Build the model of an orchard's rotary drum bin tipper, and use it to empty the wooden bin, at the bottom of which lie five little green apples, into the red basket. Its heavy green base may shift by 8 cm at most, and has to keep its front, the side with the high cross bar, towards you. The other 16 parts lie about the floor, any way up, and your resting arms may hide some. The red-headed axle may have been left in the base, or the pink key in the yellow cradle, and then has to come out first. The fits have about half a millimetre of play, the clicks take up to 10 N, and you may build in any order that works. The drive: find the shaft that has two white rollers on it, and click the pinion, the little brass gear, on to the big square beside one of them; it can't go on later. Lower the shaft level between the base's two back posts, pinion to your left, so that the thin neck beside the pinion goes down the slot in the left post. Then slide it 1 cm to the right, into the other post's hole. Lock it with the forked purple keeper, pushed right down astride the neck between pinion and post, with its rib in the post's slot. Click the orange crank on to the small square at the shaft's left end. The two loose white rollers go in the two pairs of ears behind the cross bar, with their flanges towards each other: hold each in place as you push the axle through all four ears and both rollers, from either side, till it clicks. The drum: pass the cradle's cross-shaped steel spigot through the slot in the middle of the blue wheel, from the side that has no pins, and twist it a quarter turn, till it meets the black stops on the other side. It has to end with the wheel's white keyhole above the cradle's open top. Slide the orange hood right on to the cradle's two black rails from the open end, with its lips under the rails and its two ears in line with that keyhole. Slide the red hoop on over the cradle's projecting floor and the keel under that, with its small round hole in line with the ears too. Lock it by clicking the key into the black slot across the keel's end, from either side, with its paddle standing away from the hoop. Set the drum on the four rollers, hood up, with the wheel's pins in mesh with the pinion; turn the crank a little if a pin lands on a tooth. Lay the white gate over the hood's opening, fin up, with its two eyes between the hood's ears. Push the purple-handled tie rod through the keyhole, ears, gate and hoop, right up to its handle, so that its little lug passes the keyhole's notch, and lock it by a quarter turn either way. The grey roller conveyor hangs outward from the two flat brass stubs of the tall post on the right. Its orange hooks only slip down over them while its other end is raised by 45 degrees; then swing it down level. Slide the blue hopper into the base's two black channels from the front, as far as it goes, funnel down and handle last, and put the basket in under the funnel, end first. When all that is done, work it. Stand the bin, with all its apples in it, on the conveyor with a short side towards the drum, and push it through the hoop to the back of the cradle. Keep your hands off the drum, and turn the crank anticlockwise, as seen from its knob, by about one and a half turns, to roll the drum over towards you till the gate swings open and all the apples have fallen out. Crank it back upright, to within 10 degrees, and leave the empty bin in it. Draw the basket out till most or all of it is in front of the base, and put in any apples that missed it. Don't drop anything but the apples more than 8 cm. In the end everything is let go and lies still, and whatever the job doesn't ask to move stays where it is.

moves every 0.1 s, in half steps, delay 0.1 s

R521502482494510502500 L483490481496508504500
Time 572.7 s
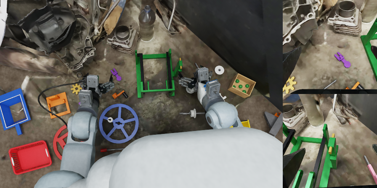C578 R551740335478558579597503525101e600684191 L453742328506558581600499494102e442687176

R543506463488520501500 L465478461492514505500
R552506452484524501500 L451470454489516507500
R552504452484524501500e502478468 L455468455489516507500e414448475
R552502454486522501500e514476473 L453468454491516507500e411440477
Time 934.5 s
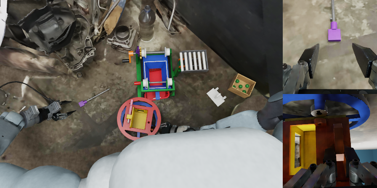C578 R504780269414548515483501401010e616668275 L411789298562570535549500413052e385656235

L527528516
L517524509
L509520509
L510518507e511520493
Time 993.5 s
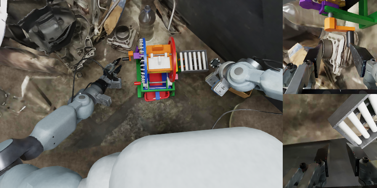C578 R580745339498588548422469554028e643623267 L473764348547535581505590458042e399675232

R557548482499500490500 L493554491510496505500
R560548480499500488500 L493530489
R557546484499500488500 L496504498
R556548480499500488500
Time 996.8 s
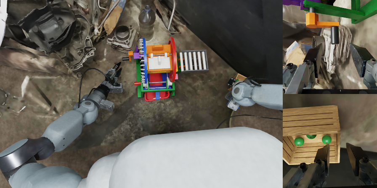C578 R621786331525587544413500549028e636640273 L473772347545531584503593463042e406681233

R504510506
R502512506
R502510506
R502506504500500500472e501508492
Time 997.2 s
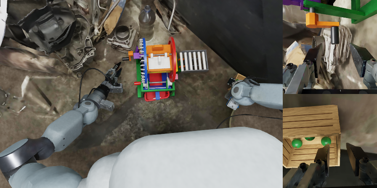C578 R621788332525587544413500548028e635642274 L473772347545531584503593463042e406681233

R502502502500500500472e503506492
R502500500500502500482
hold
hold
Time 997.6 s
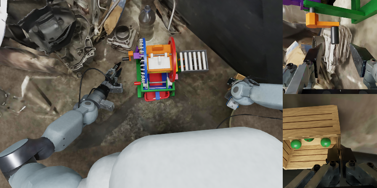C578 R621788333525587544413500549003e635643273 L473772347545531584503593463042e406681233

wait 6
L509508519
L516514533498500500500
L517512537
L510510531
L506510525
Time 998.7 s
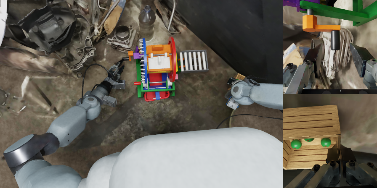C578 R621788333525587543413500549003e635643273 L476774353545532583503593463042e410683237

L506508521
L505506518
L505506514
L503504510
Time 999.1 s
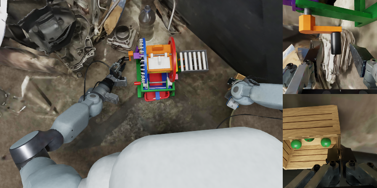C578 R621788333525587543413500549003e635643273 L477775356545532583503593463042e413685239

L503506510
L505506512
L505504512
L501502508500500500460
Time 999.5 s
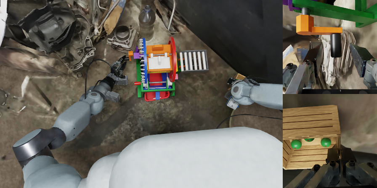C578 R621788333525587543413500549003e635643273 L478776358545532584503593463042e414685241

L500502504500500500460
L500502502500500500470
L502500502500500500485
L502500500500500500485
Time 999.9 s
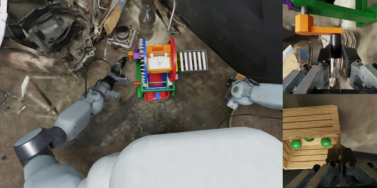C578 R621788333525587543413500549003e635642273 L478777359545532583503593462016e415686241

L502500500500500500485
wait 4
R498472498
R498444496
R481436489
R464444477
R449432484500492504497
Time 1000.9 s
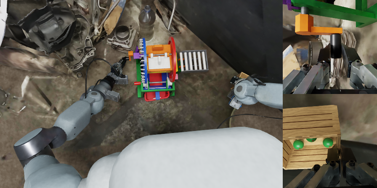C578 R621779331526586543413501550003e639636270 L478777359545532583503593463016e415686241

R450412498500488502497
R453418508500490502497
R453432508500490502497
R457438507500490502497
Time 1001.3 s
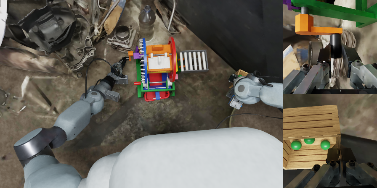C578 R613764330523587544410501544003e643628266 L478777359545532583503593463016e415686241

R459440509500490502497
R455442511502490502497
R453442512502490502497
R449444510500490502497
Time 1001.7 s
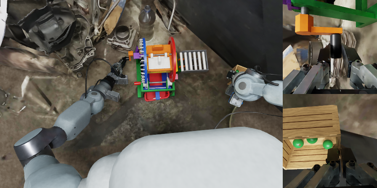C578 R606754332520587546408501539003e645624264 L478777359545532583503593462016e415686241

R449444514502490502497
R445448514502488502497
R445452512500488500497
R441456516500488500497
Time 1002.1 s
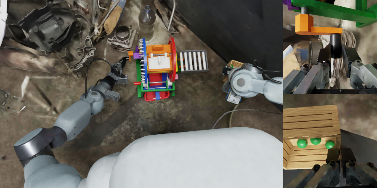C578 R596743334517587547405501532003e645621263 L478777359545532583503593462016e415686241

R437458517502488502497
R437462515502488502497
R435464513500486500497
R433468515500486500497
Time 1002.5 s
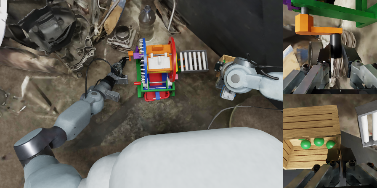C578 R584735337513587548403501524003e643621268 L478777359545532583503593462016e415686241

R433470517502486502497
R433476515502486502497
R433478515500486500497e472494546
R431482517500486500497e468494550
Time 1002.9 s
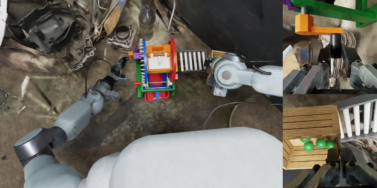C578 R571730339508587549401500516003e639621275 L478777359545532583503593462016e415686241

R432484519502484500497
R437492515500484500497
R437492517500486500497
R461494513500492500497
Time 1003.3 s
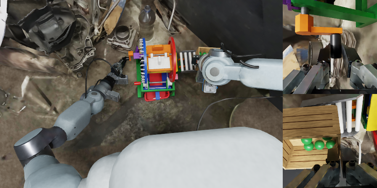C578 R557728342502587549400500505003e633621284 L479777359545532583503593462016e415686241

R467496512502490500497
R465500511502488498497
R461500509500488500497
R475498508500494500497
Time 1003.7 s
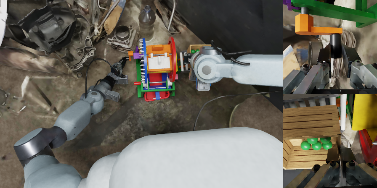C578 R549728344499587550400500498003e629622289 L479777359545532583503593462016e415686241

R489506507
R494514506
R498518502
R498516500
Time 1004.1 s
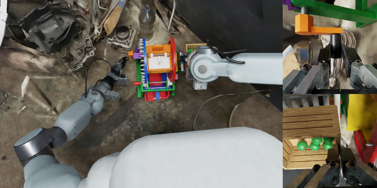C578 R547729345498587550400500496003e627623291 L479777359545532583503593462016e415686241

R498516500
R498516500
R498516500500498500497
R498510500
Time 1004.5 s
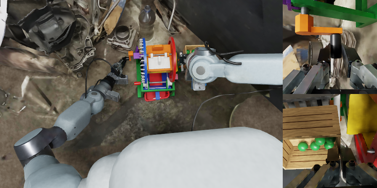C578 R546733345498587550400500496003e626624291 L479777359545532583503593462016e415686241

hold
hold
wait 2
R500506500
R500512500
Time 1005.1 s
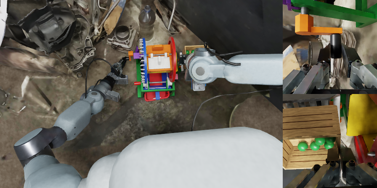C578 R546734345498587550400500495003e625625292 L479777359545532583503593462016e415686241

R502512498
R502512500
R500512500
R500510500
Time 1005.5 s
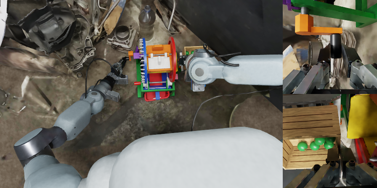C578 R546736345498587550400500495003e625626292 L479777359545532583503593462016e415686241

R500508500
R502508500
R502508500
R500508500
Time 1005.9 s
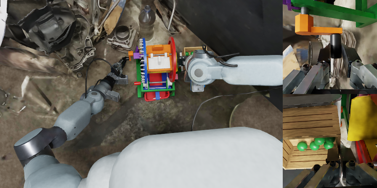C578 R546738345498587550400500495003e624627292 L479777359545532583503593462016e415686241

R500504500
R500504500
hold
hold
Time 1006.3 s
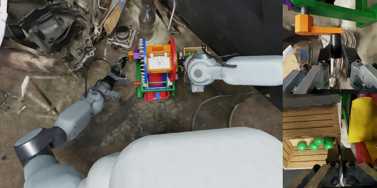C578 R546739345498587550400500495003e624627292 L479777359545532583503593462016e415686241

hold
hold
R500500500
hold
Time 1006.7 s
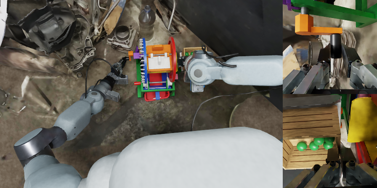C578 R546739345498587550400500495003e624627292 L479777359545532583503593462016e415686241

hold
hold
hold
R500500500500500500516
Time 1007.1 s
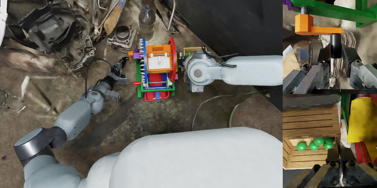C578 R546739345498587550400500495003e624627293 L479777359545532583503593462016e415686241

R500500500500500500516
R500500500500500500513
hold
hold
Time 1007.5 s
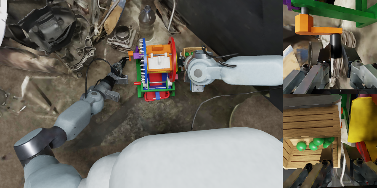C578 R546739345498587550400500495018e624627293 L479777359545532583503593462016e415686241

hold
hold
hold
hold
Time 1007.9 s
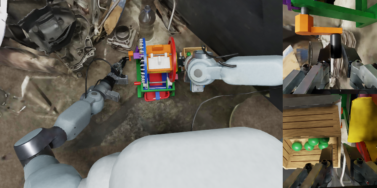C578 R546739345498587550400500495018e624627293 L479777359545532583503593462016e415686242

L499502508
L499502514
L497502516
L497500516
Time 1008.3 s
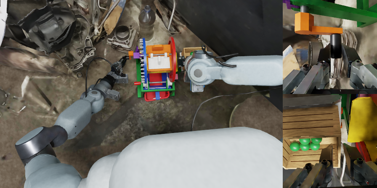C578 R546739345498587550400500495018e624627293 L479777360545532583503593463016e416686243

L497500510
L497500510
L497498514
L497498514
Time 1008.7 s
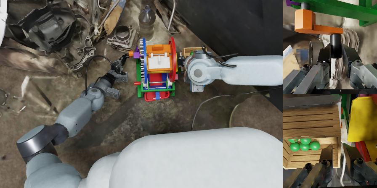C578 R546739345498587550400500495018e624627293 L479777362545532583503593463016e417686244

L497498512
L498498506
L498500504
hold
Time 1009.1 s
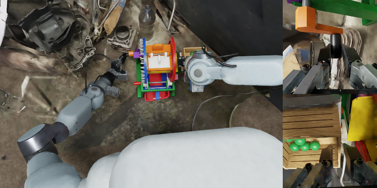C578 R546739345498587550400500495018e624627292 L479776364545532583503593463016e417686245

hold
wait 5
R501478486
R502454474
R518448477501502508500
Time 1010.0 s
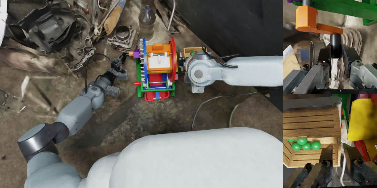C578 R547736343498587550400501496018e626626291 L479776364545532583503593463016e417686245

R533454484501502518500
R557468494500504522500
R564476503504504526500
R572484505506504527481
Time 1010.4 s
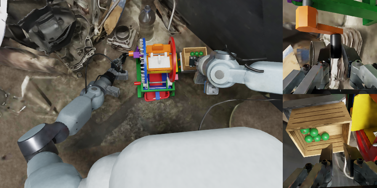C578 R552728341489586551401489497018e636621279 L479776364545532583503593463016e417686245

R574488506506504525482
R576490508508504525490
R579492510510504525500
R582496506514504525500
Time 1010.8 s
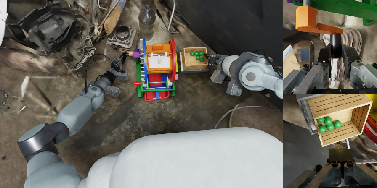C578 R567724343471577557406467496000e648616255 L479776364545532583503593463016e417686245

R582498508518502525500
R580506506520500524500
R578510508524498522500
R564520505527492518500
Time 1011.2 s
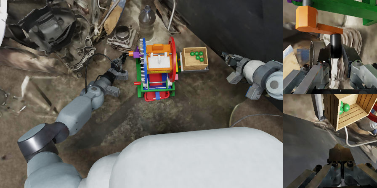C578 R579721346456560567415449488000e651614243 L479776364545532583503593463016e417686245

R554528504527488514500
R536536503525484512500
R526542502525482508500
R504554500524476504500
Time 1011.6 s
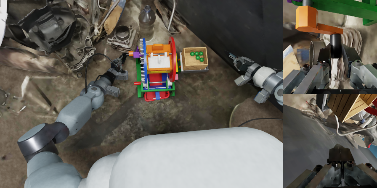C578 R586724347442538572424443468000e650619249 L479776364545532583503593463016e417686245

R488562497522474502500
R480558498516478499500
R482550499510484497500
R484534501508488497500
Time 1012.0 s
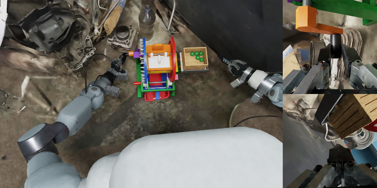C578 R581734346429526565433447448000e644630263 L479776364545532583503593463016e417686245

R490522501504492496500
R492518501502496498500e496522496
R490516499502496498500e497524492
R490516499500496500500
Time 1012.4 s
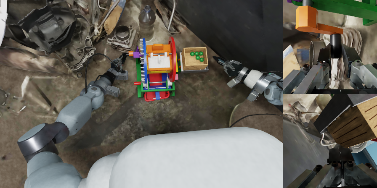C578 R577738346425525562436450442000e641635266 L479776364545532583503593463016e417686245

R492512501502496500500
R494512502
R494512500500496498500
R492510499e499516490
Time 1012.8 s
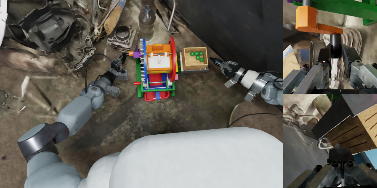C578 R575741346424524560437451440000e640639267 L479776364545532583503593463016e417686245

R494510500502496498500e501518484
R502504502
R506504502
R504502500
